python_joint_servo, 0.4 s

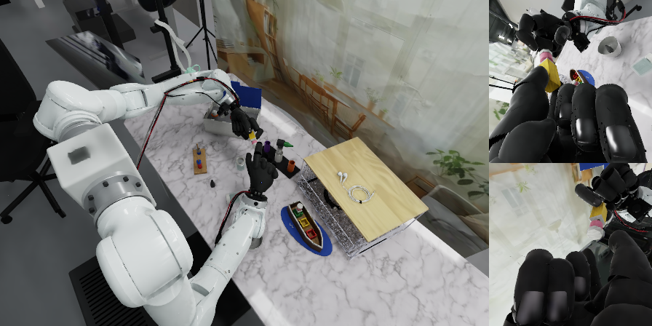R joints -95 -78 67 -88 -73 -22 -53, 415 -6 278, 24 96 12, -66 25 -71, 31, tips -1 -123 193, 17 -153 191, 11 -119 114, 15 -111 103, 21 -115 96. L joints 47 -51 -45 -73 -37 35 -57, 461 66 266, -34 -91 24, 23 -33 -91, 17, tips -22 142 198, -17 157 197, -11 118 119, -7 114 105, 2 117 92. Camera 42 -428 964, 37 47 -80, 79 -61 0
right.servo_j([-1.663, -1.368, 1.162, -1.533, -1.271, -0.381, -0.921])
right.gripper.move(0.031)
right.move_thumb(-0.001, -0.123, 0.193)
right.move_index(0.017, -0.153, 0.191)
right.move_middle(0.011, -0.119, 0.114)
right.move_ring(0.015, -0.111, 0.103)
right.move_little(0.021, -0.115, 0.096)
left.servo_j([0.816, -0.893, -0.793, -1.273, -0.643, 0.609, -0.994])
left.gripper.move(0.017)
left.move_thumb(-0.022, 0.142, 0.198)
left.move_index(-0.017, 0.157, 0.197)
left.move_middle(-0.011, 0.118, 0.119)
left.move_ring(-0.007, 0.114, 0.105)
left.move_little(0.002, 0.117, 0.092)

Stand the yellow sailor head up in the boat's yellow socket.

right.servo_j([-1.528, -1.300, 1.128, -1.422, -1.474, -0.377, -1.101])
right.gripper.move(0.034)
right.move_thumb(0.000, -0.123, 0.193)
left.servo_j([0.807, -0.931, -0.780, -1.182, -0.664, 0.599, -1.061])
left.gripper.move(0.000)
left.move_index(-0.017, 0.157, 0.198)
